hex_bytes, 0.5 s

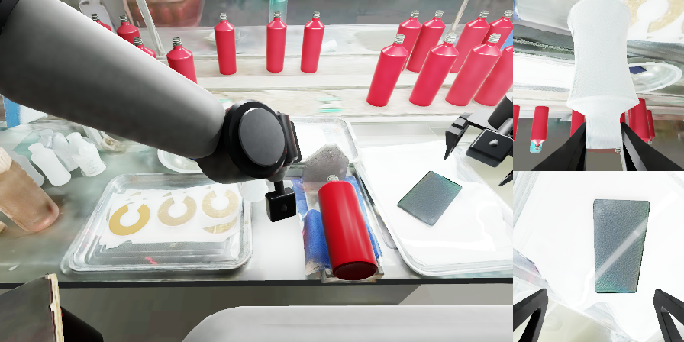R 404 328 341, 0 100 -1, -65 0 76, 89. L -8 303 351, -25 70 67, -94 -1 -34, 26. Base. Camera 467, -1 70 71, 100 1 0

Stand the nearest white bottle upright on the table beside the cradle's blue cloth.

8008008008008008000008C26E57D58988178B0FFF800800800
